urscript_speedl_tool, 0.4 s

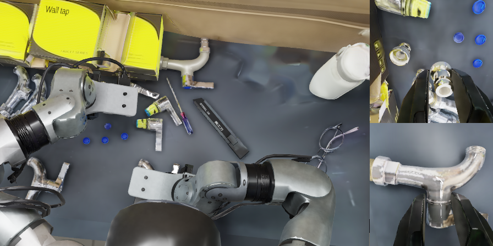R -44 925 21, -42 90 10, 24 1 97, 24. L -170 887 166, 0 100 0, -7 0 -100, 21. Camera 943, 0 99 15, 100 0 0

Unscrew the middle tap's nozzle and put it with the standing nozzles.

speedl(in_tool([-0.001, 0.004, -0.002, 0.00, 0.00, 0.00]), a=5) # right
rq_move(133) # right
speedl(in_tool([0.000, 0.000, 0.000, 0.00, 0.00, 0.00]), a=5) # left
rq_move(255) # left
